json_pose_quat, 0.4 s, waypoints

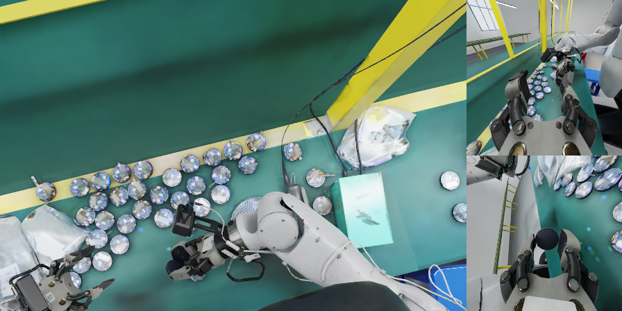R 230 160 111, -17 92 -35, 63 -18 -76, 46. L 268 285 219, 33 -94 10, -94 -33 -4, 59. Camera 235 35 1176, 18 -5 -98, -24 -97 0
{"right": {"position": [0.230, 0.160, 0.111], "rotation": [0.555, -0.757, -0.322, -0.123], "gripper": 0.046}, "left": {"position": [0.268, 0.285, 0.219], "rotation": [0.417, 0.539, -0.400, 0.612], "gripper": 0.059}}

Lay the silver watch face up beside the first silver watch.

{"right": {"position": [0.201, 0.201, 0.061], "rotation": [0.403, -0.757, -0.492, -0.151], "gripper": 0.029}, "left": {"position": [0.266, 0.311, 0.217], "rotation": [0.410, 0.568, -0.405, 0.588], "gripper": 0.060}}
